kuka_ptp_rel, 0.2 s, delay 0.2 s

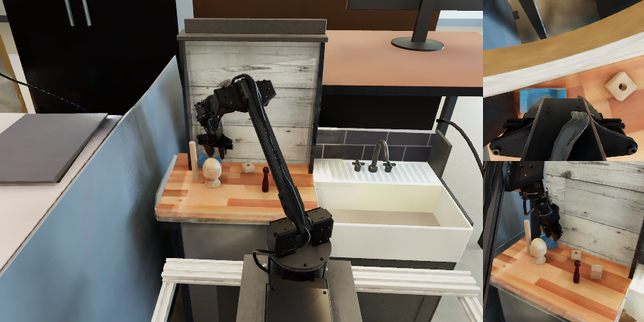R joints 28 53 -28 -13 53 48, 441 199 53, 28 -7 -96, -22 -97 1, 28. Camera -417 47 569, 84 8 -53, 9 -100 0

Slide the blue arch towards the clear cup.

PTP_REL {A1 -0.03, A2 1.37, A3 -0.75, A4 -0.09, A5 -0.60, A6 0.09}
GRIP(27.5)
